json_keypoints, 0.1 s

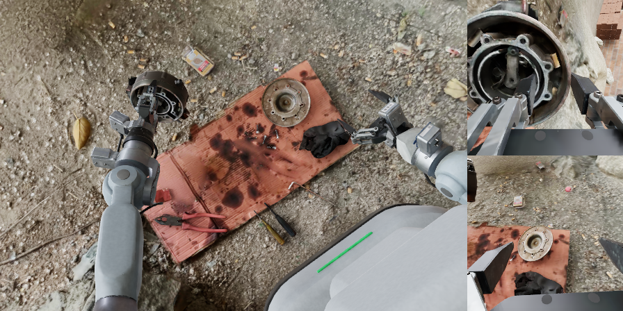R 308 -220 255, 82 10 -56, 12 -99 1, 101. L 625 140 218, 64 -58 -51, 37 -34 86, 40. Camera 281 149 1283, 9 -7 -99, -58 -81 0
{"right": {"points": [209.1, -231.6, 322.5, 300.0, -159.7, 254.3, 315.2, -280.1, 255.6]}, "left": {"points": [547.8, 209.2, 278.7, 635.8, 129.6, 243.8, 613.5, 150.0, 192.2]}}

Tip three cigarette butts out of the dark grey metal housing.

{"left": {"points": [564.4, 211.4, 289.1, 652.9, 144.2, 242.8, 645.6, 149.7, 225.1]}}
